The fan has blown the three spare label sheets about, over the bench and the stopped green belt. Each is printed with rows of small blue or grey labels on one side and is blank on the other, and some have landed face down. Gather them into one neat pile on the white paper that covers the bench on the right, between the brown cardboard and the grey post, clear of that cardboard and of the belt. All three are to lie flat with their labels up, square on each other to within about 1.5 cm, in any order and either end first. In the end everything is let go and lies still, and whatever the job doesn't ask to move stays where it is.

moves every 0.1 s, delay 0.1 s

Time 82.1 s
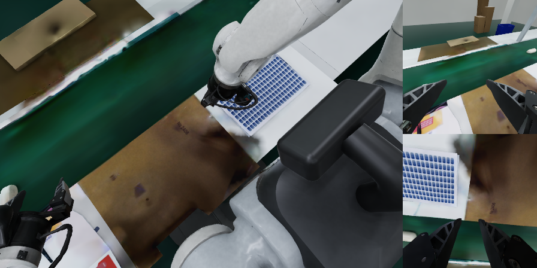C570 R511649332487598512431500427037e565521320 L411626262474557578595500531082e486621169

hold
hold
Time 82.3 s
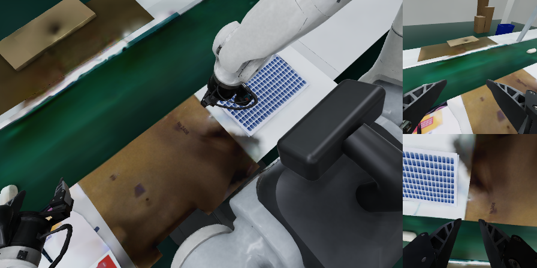C570 R511649332487598512431500427037e565521320 L411626262474557578595500531082e486621169

hold
hold
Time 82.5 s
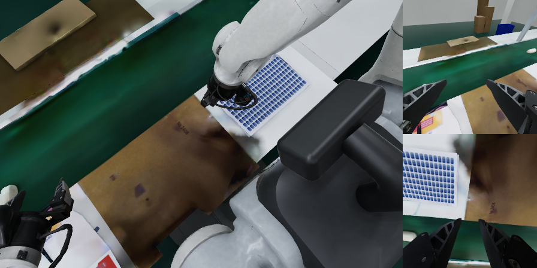C570 R511649332487598512431500427037e565521320 L411626262474557578595500531082e486621169

hold
hold
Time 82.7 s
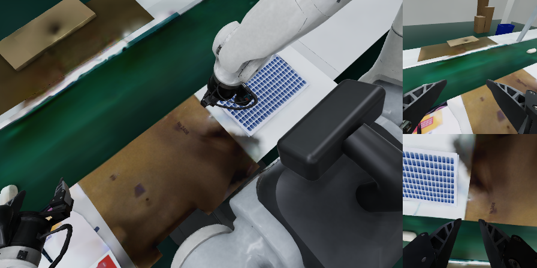C570 R511649332487598512431500427037e565521320 L411626262474557578595500531082e486621169

hold
hold
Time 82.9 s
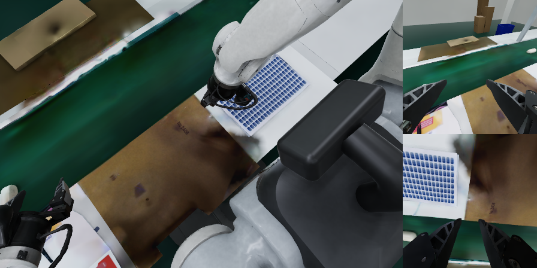C570 R511649332487598512431500427037e565521320 L411626262474557578595500531082e486621169

done
